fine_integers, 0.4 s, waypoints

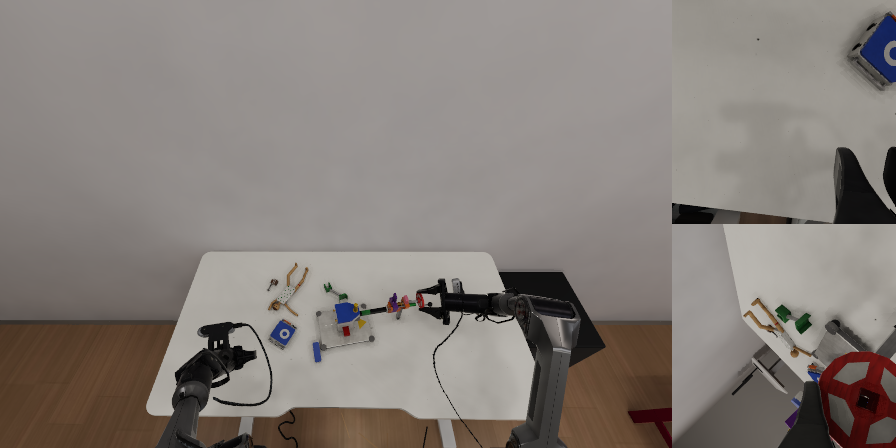R 426 -189 112, 29 85 -44, -69 -13 -71, 52. L 223 360 186, 41 0 -91, 15 -99 7, 20. Camera -49 76 1019, 67 2 -75, 1 -100 -2
42602,-18853,11170,-17922,9669,2032,5165,22273,36011,18566,30247,2494,6500,1966

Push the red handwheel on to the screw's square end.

42465,-18372,11136,-17915,9679,2044,1078,22276,36004,18577,30243,2495,6504,1956
